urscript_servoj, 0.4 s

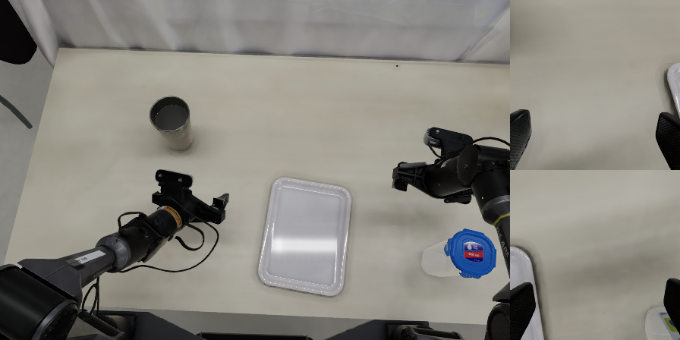R joints -7 88 -60 3 57 4, 302 -319 148, 14 4 -99, -19 -98 -7, 95. L joints -25 92 -23 14 -20 -29, 293 136 85, 60 -36 -71, -29 -93 23, 94. Camera 52 18 912, 34 1 -94, 3 -100 0
servoj([-0.1168, 1.5343, -1.0410, 0.0488, 1.0034, 0.0619]) # right
rq_move(12) # right
servoj([-0.4449, 1.6065, -0.4065, 0.2389, -0.3474, -0.5141]) # left
rq_move(13) # left

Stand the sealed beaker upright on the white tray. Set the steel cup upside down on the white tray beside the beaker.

servoj([-0.3249, 1.3333, -1.0054, 0.0565, 1.0858, -0.1412]) # right
rq_move(0) # right
servoj([-0.2883, 1.6785, -0.3359, 0.1384, -0.6986, -0.2627]) # left
rq_move(0) # left
